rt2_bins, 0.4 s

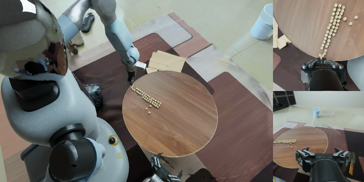R 307 -323 266, 79 23 -57, 27 -96 -1, 104. L 425 249 37, 0 0 -100, -76 -65 0, 9. Camera 83 -387 1152, 26 44 -86, 86 -51 0

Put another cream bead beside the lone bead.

0 128 128 128 128 128 128 0 119 85 130 128 128 128 243
